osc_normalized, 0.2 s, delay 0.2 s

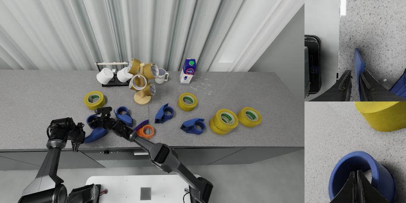R 373 309 60, 47 77 -43, 51 -64 -58, 0. L 241 350 62, 7 9 -99, 99 9 8, 11. Camera 0 1 783, 57 -5 -82, -2 -100 4

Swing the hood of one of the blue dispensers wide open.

[0.000, 0.000, 0.000, 0.000, 0.000, 0.000, 1.00, 0.004, 0.001, 0.016, 0.002, -0.018, -0.006, 0.80]
